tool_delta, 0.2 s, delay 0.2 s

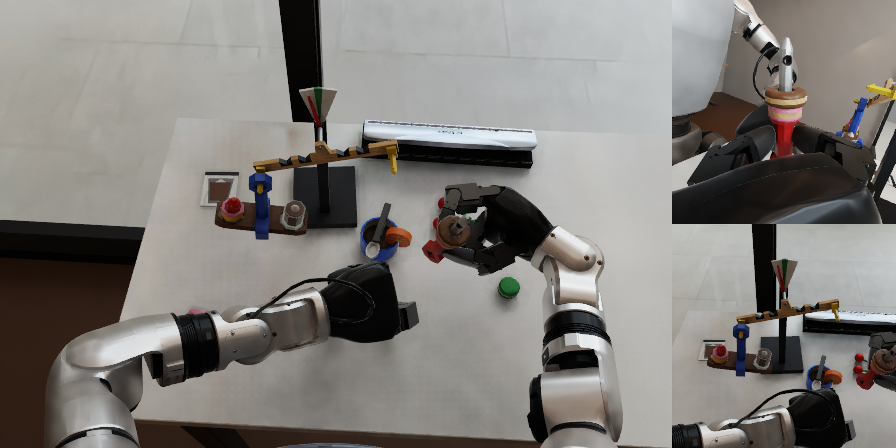R 114 578 310, -91 -6 -41, -39 -23 89, 14, tips -12 68 124, -12 90 121, -48 37 56. L 31 695 275, 1 97 26, 100 -1 -2, 38, tips 24 62 123, 27 108 128, 51 42 48. Camera 709, -1 86 50, 100 1 0

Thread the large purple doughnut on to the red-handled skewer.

R500500500500500500486t500500500i500500500 L499500500500500501462i500500500m500500500
